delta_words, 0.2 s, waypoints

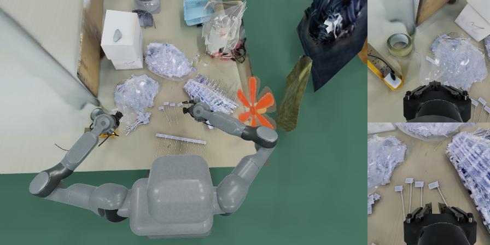R 19 1263 574, -31 86 41, 95 23 22, 19. L -391 1162 486, -8 85 52, 70 -32 64, 1. Camera 1346, 1 93 36, 100 -1 0

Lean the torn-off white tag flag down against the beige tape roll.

R right 2 down 17 away 13 tipaway 3 ccw 9 tipright 5 open 1 L left 69 down 4 away 18 tipnear 5 ccw 8 tipright 2 close 1
